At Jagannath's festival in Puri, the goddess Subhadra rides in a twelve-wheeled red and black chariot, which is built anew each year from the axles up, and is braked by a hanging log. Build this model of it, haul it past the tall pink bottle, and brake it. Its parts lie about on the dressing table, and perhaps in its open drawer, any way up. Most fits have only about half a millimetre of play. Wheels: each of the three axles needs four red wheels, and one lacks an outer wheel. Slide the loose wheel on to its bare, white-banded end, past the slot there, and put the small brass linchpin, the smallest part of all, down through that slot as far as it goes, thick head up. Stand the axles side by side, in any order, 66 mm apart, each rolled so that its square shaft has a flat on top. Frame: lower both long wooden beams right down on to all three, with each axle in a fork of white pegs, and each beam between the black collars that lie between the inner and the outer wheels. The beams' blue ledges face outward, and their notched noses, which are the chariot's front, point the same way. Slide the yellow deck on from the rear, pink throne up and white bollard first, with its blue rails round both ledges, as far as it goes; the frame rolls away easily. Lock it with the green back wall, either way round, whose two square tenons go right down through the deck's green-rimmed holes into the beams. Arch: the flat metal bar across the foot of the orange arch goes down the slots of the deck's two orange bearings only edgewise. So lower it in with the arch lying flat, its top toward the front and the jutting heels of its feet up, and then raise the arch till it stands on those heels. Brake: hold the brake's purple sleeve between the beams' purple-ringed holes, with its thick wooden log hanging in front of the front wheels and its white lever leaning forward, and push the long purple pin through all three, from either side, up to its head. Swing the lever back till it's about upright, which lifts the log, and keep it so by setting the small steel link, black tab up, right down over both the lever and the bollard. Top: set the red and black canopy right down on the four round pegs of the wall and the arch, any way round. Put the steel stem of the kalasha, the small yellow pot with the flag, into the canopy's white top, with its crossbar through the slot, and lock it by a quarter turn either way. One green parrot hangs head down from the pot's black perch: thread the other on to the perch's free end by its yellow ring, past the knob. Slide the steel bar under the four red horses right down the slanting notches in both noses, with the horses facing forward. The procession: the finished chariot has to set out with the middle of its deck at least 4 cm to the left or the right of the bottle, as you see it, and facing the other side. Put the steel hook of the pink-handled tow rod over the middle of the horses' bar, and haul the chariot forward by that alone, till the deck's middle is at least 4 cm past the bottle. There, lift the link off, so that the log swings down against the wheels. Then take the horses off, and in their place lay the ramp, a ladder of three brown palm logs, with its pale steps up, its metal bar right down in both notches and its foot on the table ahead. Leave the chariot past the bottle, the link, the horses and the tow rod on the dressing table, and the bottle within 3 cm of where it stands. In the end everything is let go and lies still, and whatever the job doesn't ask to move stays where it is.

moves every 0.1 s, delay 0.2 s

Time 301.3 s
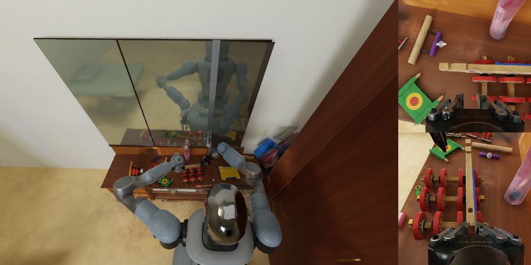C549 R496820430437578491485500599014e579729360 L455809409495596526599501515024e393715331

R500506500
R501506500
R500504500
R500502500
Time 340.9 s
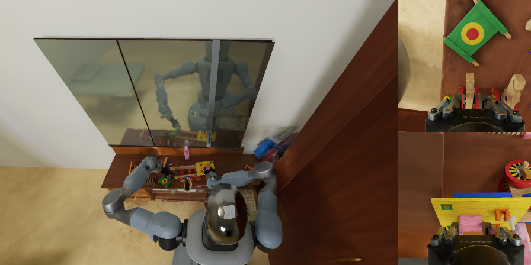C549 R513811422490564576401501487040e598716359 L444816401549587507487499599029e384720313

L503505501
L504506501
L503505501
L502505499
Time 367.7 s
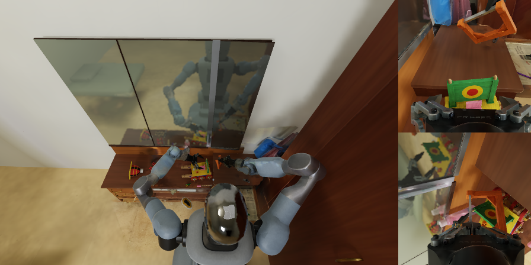C549 R530769416438557555519578440004e616656335 L506799422580560502500503400099e410738340

R453497498501501525496 L479486486520510504460e476494476
R454513498501502525496e498564532 L479487485520510504465e478495475
R454520500502502525496e490575534 L481486485520510503477
R462525497500501521496 L479487486520510504491
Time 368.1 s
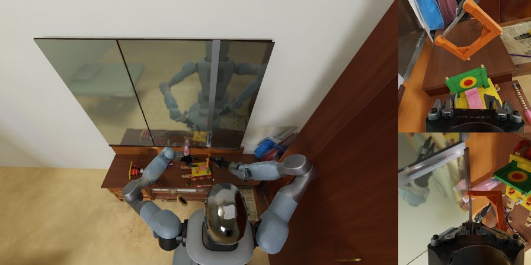C549 R511763416424529558487581442004e618671343 L495792418577563509488529405043e399733331

R471522500500501516496 L480487485520511505500
R479515502500501512496 L480487486520511505500
R483513501500501509496 L479487486520510504500
R489507501501501506496 L483490488516508503500
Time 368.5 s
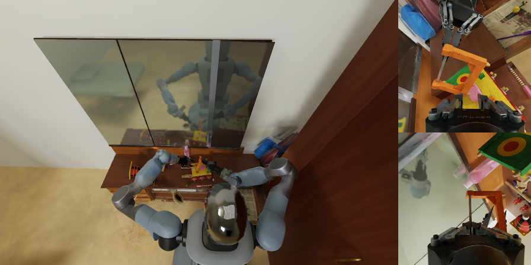C549 R497771415420507560464574444004e613695353 L487786414575564517471554421027e390729321

R492505500501500504496 L487493489512506503500
R496501500 L492494492509505502500
R498500500 L492496493507504501500
L495498496505502501500e497501491
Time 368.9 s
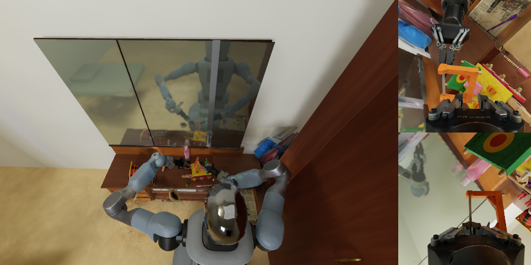C549 R493774415421500561458572444004e609704355 L480782410574564523460568439027e385724312

L496499497503501501500e498502494
L499499498
L498501499
hold
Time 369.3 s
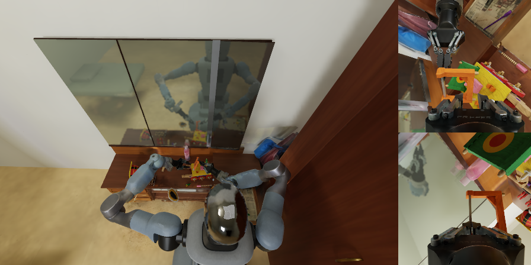C549 R493774415421500561458572445004e609704355 L478781408574563525458571444027e383723309

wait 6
L506504501
L512508503
L516511503500499499500
L514512503
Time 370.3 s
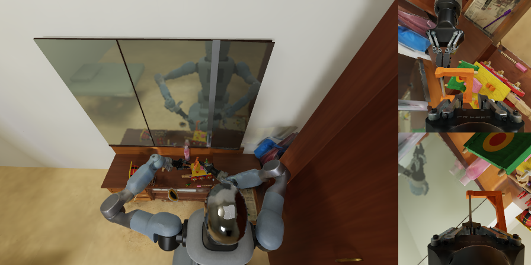C549 R493774415420500560458572445004e609704356 L479782409573563525457572445027e384724309

L512512502
L512511504
L507509503
L504506502
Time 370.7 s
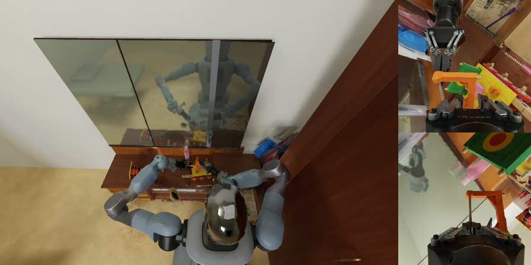C549 R493774415420500560458572445004e609704356 L485786410574562526458572445027e386727312

L501503501500500500473
L501502501500500500473
L500502500500499500483
L500501500500499500488
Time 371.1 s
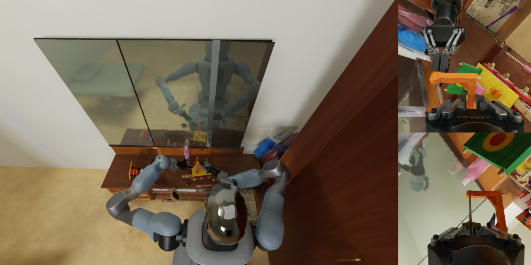C549 R493774415420500561458572445004e609704356 L486787411574562526458572445015e387729313

L500501500500500500488
L500501500500500501488
hold
hold
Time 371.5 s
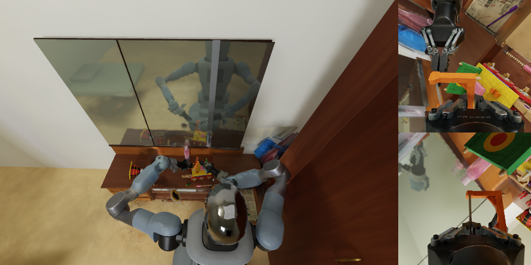C549 R493774415420500561458572445004e609704356 L487788411574562526459573445013e387729313

hold
hold
R500500500500500500516
R500500500500500500516
R500500500500500500514
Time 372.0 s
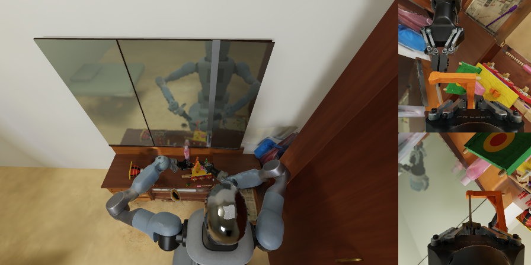C549 R493774415420500561458572445005e609704356 L486788411573563526458572445013e387729313

R500500500500500500505
hold
hold
hold
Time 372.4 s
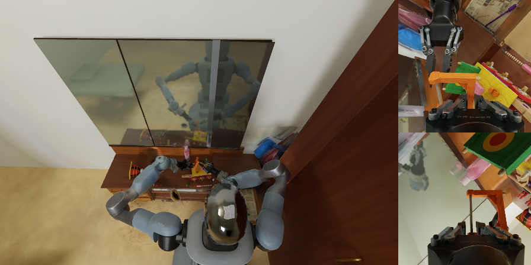C549 R493774415420500560458572445019e609704355 L486788411573563526458572445013e387729313

hold
R513501491498501500500
R525501482497502500500
R527505486490509501500
R519508494484514502500
R509506496481515503500 L497503502504502508490
R508506499481516502500 L494507503509504517490
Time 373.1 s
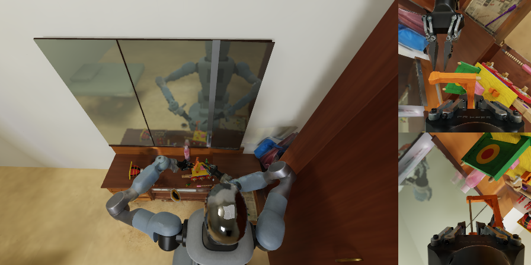C549 R502776411426506567452565442019e615703352 L486788411573563526458572445013e387728313

R505505500482515502506 L495506503511504521490
R504505501482515503506e503504498 L497507501511504521490
R505506503482516503505e502506499 L497506501511505521490
R505507502481516503500 L497507500510505521490
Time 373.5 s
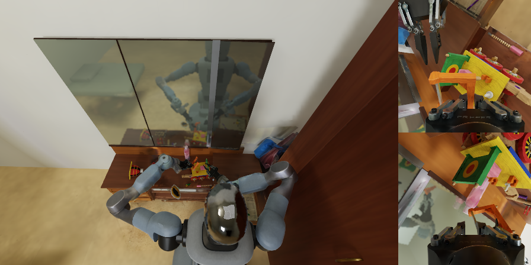C549 R505780412443525578436547439022e616702351 L483791413557576532439565455013e387728316

R504506502481516502500 L497507501511505520490
R503504503482516502500 L497507501511505520490e509509510
R503504504483515503500 L496508500510505521490e511511511
R505506505483515502500 L497508500510505520490
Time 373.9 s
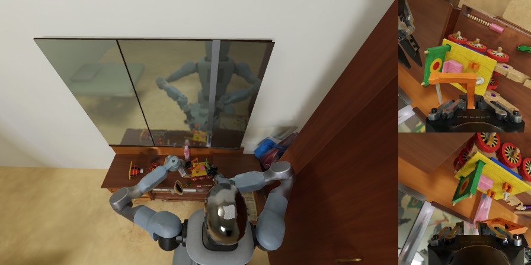C549 R508784413462547580421528446025e615703352 L480794414534584542419549468013e390728320

R507507506482516502500 L496510500510505520490
R505506507482516502500e490508506 L496509500510504521490
R506505508482517502500e489509506 L498509499508504517490
R506507507482517502500 L500508499507504513490
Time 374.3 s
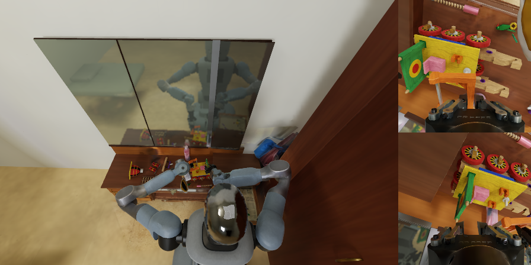C549 R510787414478567571409513460025e611703354 L476796416510584554405525479013e394732325

R506505507486514502500 L496507500506502511490
R506504507489511501500 L499507499504502509490
R505504504491508500500 L498513499503501508490
R503503504494506500500 L498520500503501506490
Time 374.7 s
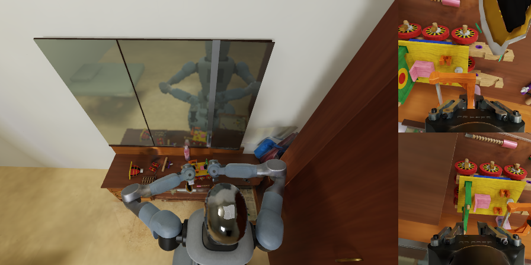C549 R512790415490582557402503478025e606705357 L476799416497579562402508485013e398735329

R503502503496504500500 L497520498501501504490
R503502502497503500500 L496515498500500503490
R502501501 L498507500
L498504499
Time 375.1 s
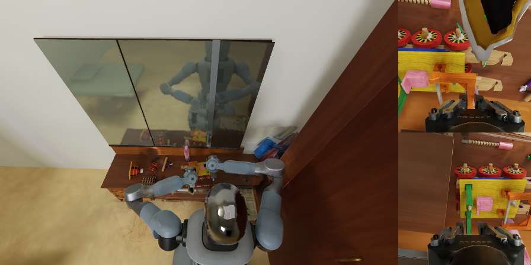C549 R513791416493586550401501486025e604706358 L475804416492576565401501487013e400737330

L497502500
L498502500
L498502500
L498502500
L498502500
hold
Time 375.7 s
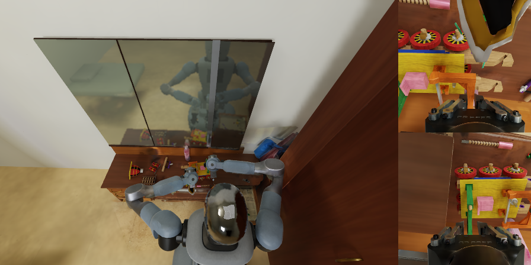C549 R514791417494587550401501487025e604706358 L475805416492576565401501487013e400737330

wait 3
R500506503
R499512506
R499514508
R500512507500499500500
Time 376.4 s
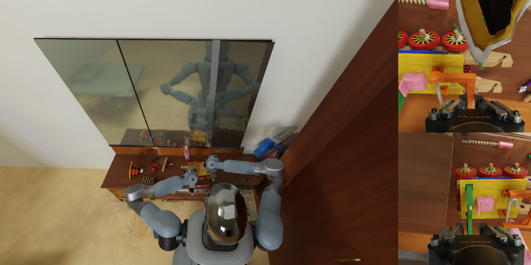C549 R513792417494587549401501487025e603706358 L475805416491576565401500486013e400738330

R500509506
R501508504
R500507504
R500506504
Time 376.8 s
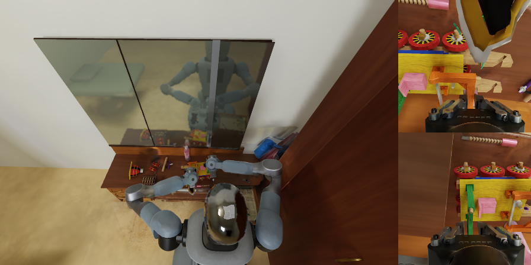C549 R513796420494587549401501486025e602709358 L475805416491576565401500486013e400738330

R499506504
R499505503
R500504502
R500503502
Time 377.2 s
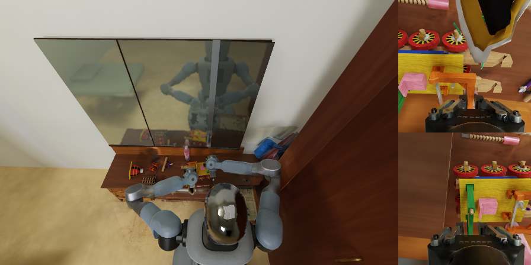C549 R513799421494587549401501486025e601710359 L475805416491576565401500486013e400738330

R500502501500499500475
R500501501500499500475
R500500501500500500484
R500500501500500500493
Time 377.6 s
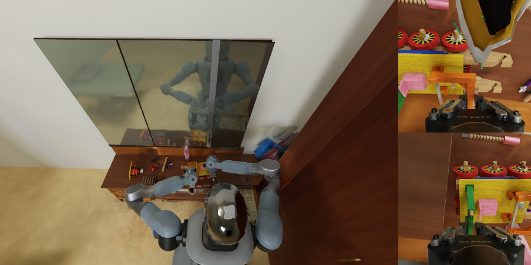C549 R513800421493587549401501485012e601710359 L475805416491576565401500486013e400738330

R501500501500500500493
R501500501500500500493
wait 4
L501502498
L501504497
L501505497499500500490
L501505498
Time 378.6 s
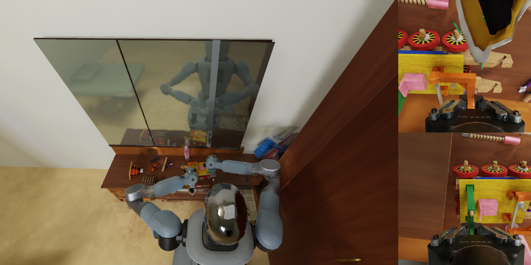C549 R513800422493587549401501485008e601710359 L475806416491576565401500486013e400738330

L502505499
L502505499
L501503501
L501502502
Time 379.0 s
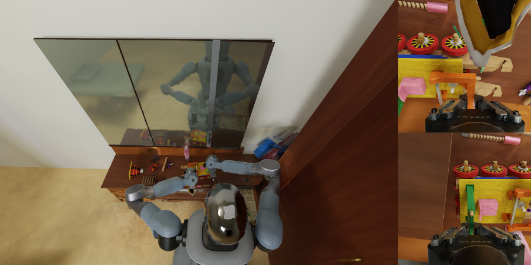C549 R513800422493587549401501485008e601710359 L475807416491576564401500486013e401738330

L500501503e500494505
L500500503e500493505
L500500503498500500490
L500503501496500499490
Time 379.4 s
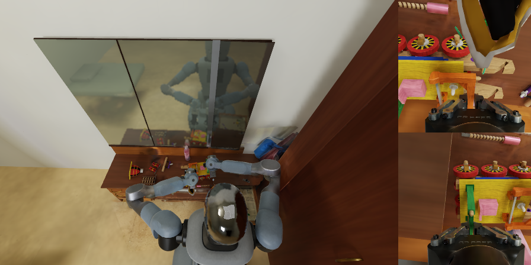C549 R513800422493587549401501485008e601710359 L475809416491576564401500486013e401738331

L500503501495500499490
L500503501495500499490
L500504501497500498490
L500505501498500497490
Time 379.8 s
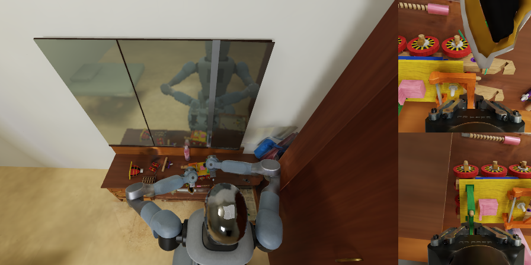C549 R513800422493587549401501485008e601710359 L475810416492580560401501486013e401736332

L500506500498500496490
L500506500498500496490
L500503499e498495501
Le500496502
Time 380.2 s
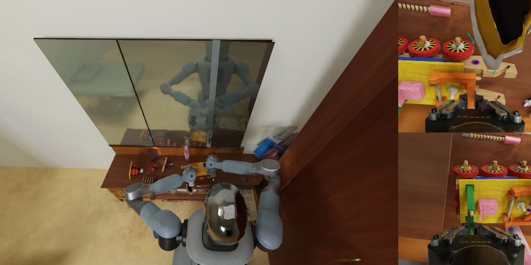C549 R513800422493587549401501485008e601710359 L475812417496582557401505486013e400736331

hold
hold
hold
L500500500499500500514
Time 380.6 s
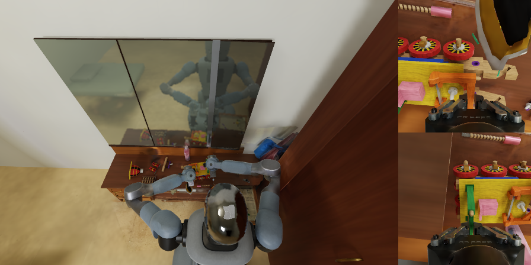C549 R513800422493587549401501485008e601710359 L475813417497582557401506486013e400735331

L500500500499500500512
L500500500500500500510
hold
hold
hold
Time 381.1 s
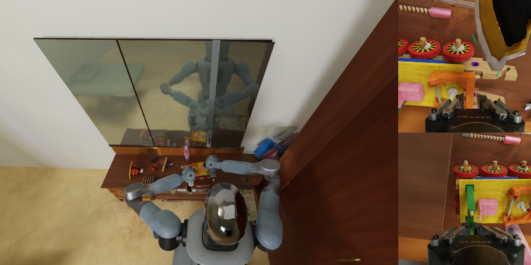C549 R513800422493587549401501485008e601710359 L475813416497583556401506486024e399735330

hold
L501501500501500492500
L502502501502500484500
L497504499502499481500
L499505498502499481500
L499505498502499481500
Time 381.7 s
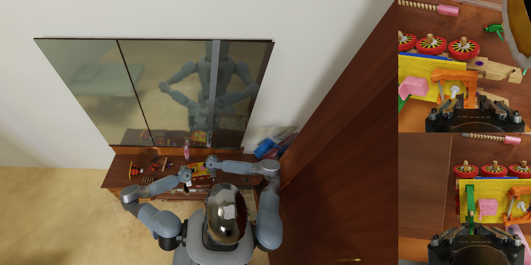C549 R513800422493587549401501485008e601710359 L476813417510581558403522487024e395734325

L499506498501499481500
L499503498501500483500
L499499499501500484500
L500491500501499489500
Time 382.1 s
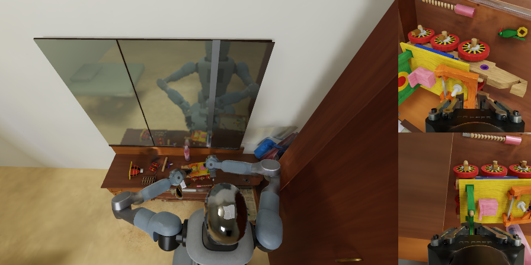C549 R513800422494587549401501485008e601710359 L477814417531573561413548488024e388731315

L502484501501499494500e496500490
L508479501501500495500e498501493
L512479501501500494500
R498500499 L516481500501501494500
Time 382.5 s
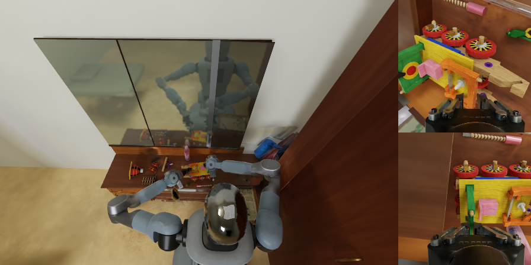C549 R513800422494587549401501485008e601710359 L477810417540567563420559488024e386730310

R498500499 L516484500501501494500
R498500499 L517486502501500495500
R498500499 L519488502500500495500
R498500499 L514492500500500497500
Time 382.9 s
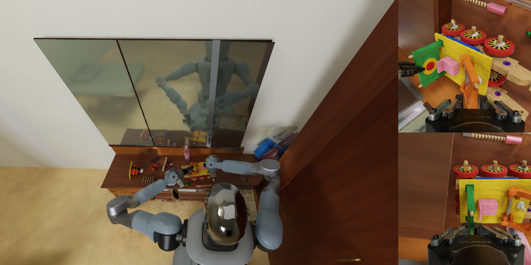C549 R513800422494587549401501485008e601710359 L482803418545563564425566489025e386730310

L511494502501500497500
L512496502501500497500
L512497502
L507499501500500498500
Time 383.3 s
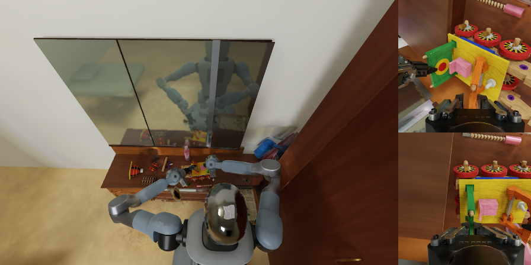C549 R513800422493587549401501485008e601710359 L488800418548560564429569489025e387732311

L506499501
L505500502
L506500501500500499500
L506500501
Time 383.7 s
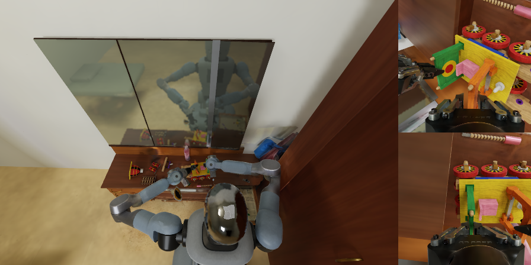C549 R513800422493587549401501485008e601710359 L491799419550558564430571490025e388733312

L506500502500500498500
L505501501
hold
hold
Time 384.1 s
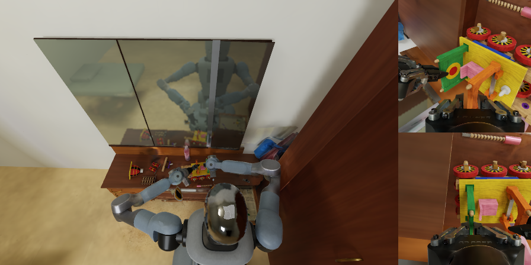C549 R513800422493587549401501485008e601710359 L494799419551557564431572490025e389734313

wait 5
R500500500500500500519 L491492492499499500500
R500500500500500500519 L482484484499498501500
R500500500500500500516 L471489493493492503500
R500500500500500500505 L467498504487486504500
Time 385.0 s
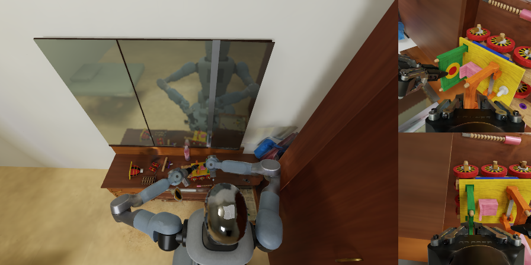C549 R513800422493587549401501485015e601710359 L491798417550558564432572488025e388733312

L464499516487484504500
L465499519487484504500
R501491495 L463503520486483505500
R501483491 L464503520487483505500e512510518
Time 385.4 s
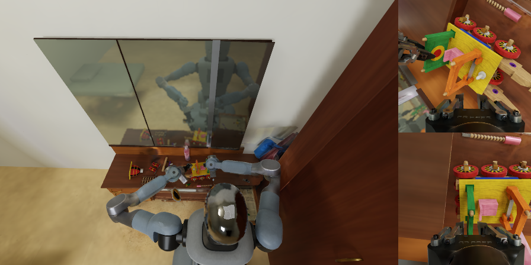C549 R513800422493587549401501485025e601710359 L477799418535572560433564462025e387730312

R504473485500501501500 L463506520486483505500e515511520
R506469480499503502500 L463509520486482504500
R514468468493508504500 L462512521486482504500
R520469459488513507500 L462513520486482504500
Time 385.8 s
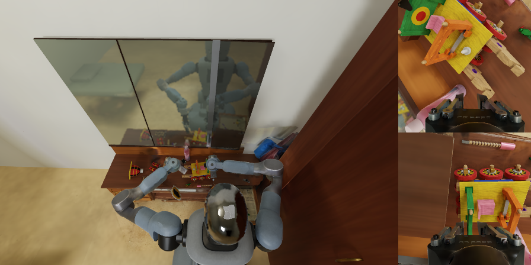C549 R514793417493588548401500487025e604707357 L462802424515586549442548434025e391733320

R525483457488515506500 L461516520486482505500
R524498453489515504500 L461519519485482505500
R522517450489514501500 L468518515488486504500
R521527453490512499500e510497493 L474513512491489503500
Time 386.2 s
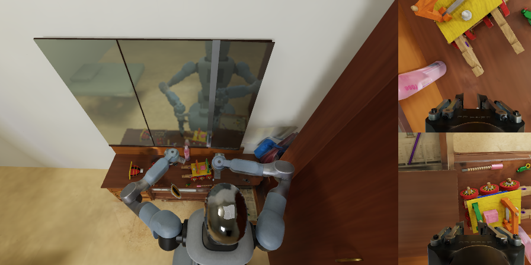C549 R523785400495594535401492507025e614704353 L448809430500595531459528413025e399735331

R519535454491511498500e506496496 L478512508492490503500
R520536459493511497500 L480511509493491503500e515489520
R518539459492510497500 L478512509492491503500e517486522
R518542458492510497500 L474511511492490504500
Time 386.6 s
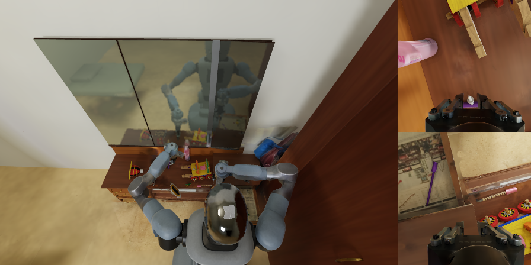C549 R531796382501597523404495527025e618705350 L439815434493598517472515405025e407735340

R518542460493510496500e499508500 L479509508493491503500
R518542459492510496500e497507501 L483508506494493502500
R515533468494508497500 L487505504496495501500
R511526474495506498500 L492502503497497501500e507489510
